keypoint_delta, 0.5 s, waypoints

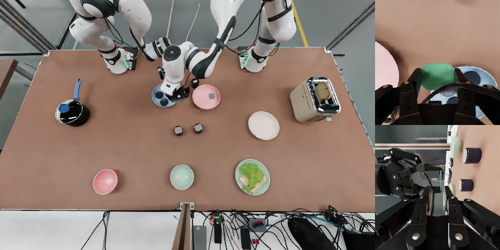R -76 780 507, 23 1 -97, 0 100 1, 26. L -66 779 443, -1 100 0, -98 -1 -22, 49. Camera 940, -1 94 33, 100 1 0

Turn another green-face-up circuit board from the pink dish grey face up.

R499500500500504501500495501 L502492502512501503492500500
